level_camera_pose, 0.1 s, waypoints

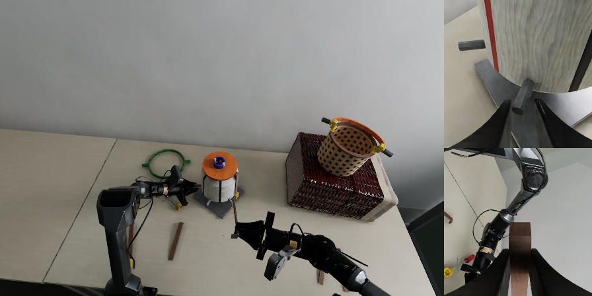R 69 634 258, -95 4 30, 6 -94 34, 15. L -92 885 545, 83 43 34, 39 -2 -92, 19. Camera 962, 2 75 66, 100 -3 0
R517659315405504530506406534015 L477721386583543534539498408019

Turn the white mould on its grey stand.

R517659314405504530507406533000 L480721381584542533537499407019
